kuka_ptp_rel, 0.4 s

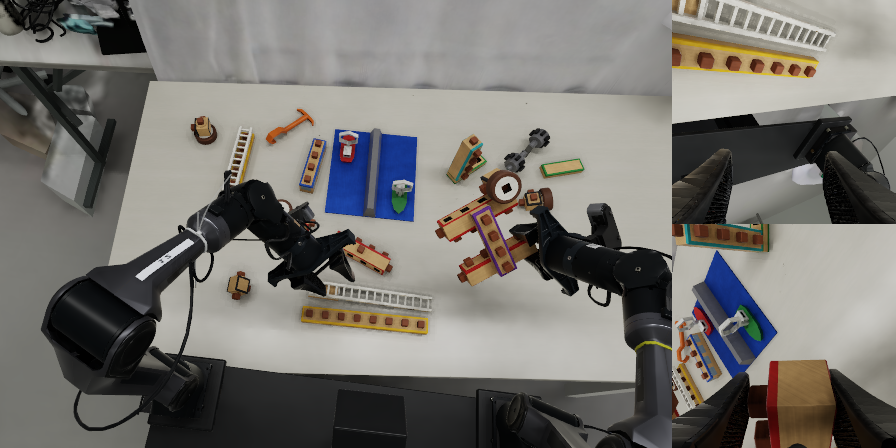R joints -17 71 -44 41 52 9, 286 -269 210, 50 38 -78, -55 -55 -63, 43. L joints -26 90 -55 -47 65 -21, 188 48 181, -24 -61 -75, 37 -78 51, 52. Camera -38 35 950, 39 3 -92, 11 -99 2

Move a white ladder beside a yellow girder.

R: PTP_REL {A1 0.08, A2 0.19, A3 -0.34, A4 -0.26, A5 0.23, A6 0.10}
R: GRIP(0.0)
L: PTP_REL {A1 -3.24, A2 2.02, A3 -0.97, A4 7.00, A5 -1.14, A6 9.15}
L: GRIP(51.9)
